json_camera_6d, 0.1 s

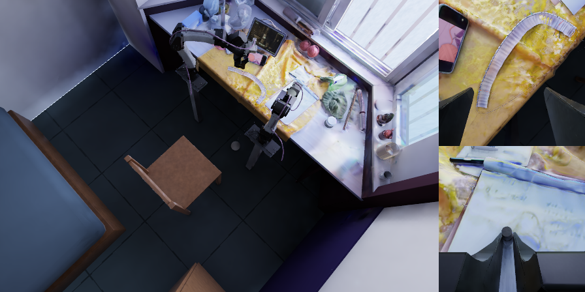R 490 -350 1795, 51 -64 58, 83 53 -16, 12. L 152 -521 1649, 69 26 68, -7 95 -29, 86. Camera 1650, 0 -29 -96
{"right": {"position": [0.490, -0.350, 1.795], "rotation": [0.204, -0.563, -0.801, 0.835, 0.527, -0.158], "gripper": 0.012}, "left": {"position": [0.152, -0.521, 1.649], "rotation": [0.724, -0.154, -0.672, -0.068, 0.954, -0.293], "gripper": 0.086}}

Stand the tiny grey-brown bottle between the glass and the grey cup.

{"right": {"position": [0.489, -0.357, 1.773], "rotation": [0.207, -0.563, -0.800, 0.836, 0.527, -0.154], "gripper": 0.000}, "left": {"position": [0.152, -0.521, 1.649], "rotation": [0.725, -0.155, -0.671, -0.068, 0.954, -0.293], "gripper": 0.087}}
